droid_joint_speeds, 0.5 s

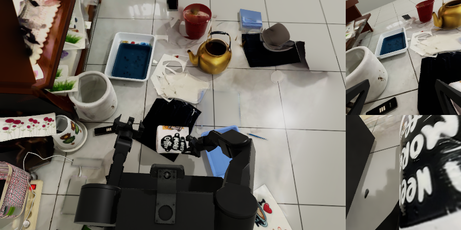R joints -48 16 113 -36 -43 49 -30, 355 -65 83, -17 83 -54, 95 0 -30, 15. L joints -4 -11 -5 106 -6 -4 -32, 444 210 300, 93 -4 -36, -15 -95 -29, 99. Camera -50 -24 1438, 42 2 -91, 4 -100 0

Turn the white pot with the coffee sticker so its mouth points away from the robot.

[0.00, -0.01, 0.00, 0.02, 0.01, 0.01, -0.01, 0.99, 0.00, 0.00, 0.00, 0.00, 0.00, 0.00, 0.00, 0.01]
